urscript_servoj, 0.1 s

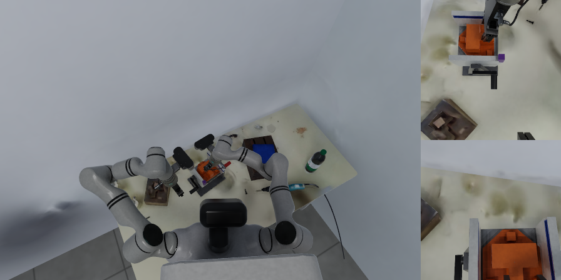R joints 85 97 -119 -67 -112 -90 209, 401 6 189, 20 13 -97, 57 -82 1, 39. L joints -72 -55 98 115 66 108 147, 231 151 323, 8 -12 -99, -81 -58 0, 4. Camera -146 48 1287, 54 -4 -84, -4 -100 2
servoj([1.4899, 1.7004, -2.0780, -1.1709, -1.9535, -1.5694, 3.6511]) # right
rq_move(98) # right
servoj([-1.2573, -0.9541, 1.7139, 2.0029, 1.1457, 1.8772, 2.5595]) # left
rq_move(240) # left

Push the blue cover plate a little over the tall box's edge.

servoj([1.4288, 1.6273, -2.0636, -1.2523, -1.9618, -1.5748, 3.6908]) # right
rq_move(243) # left
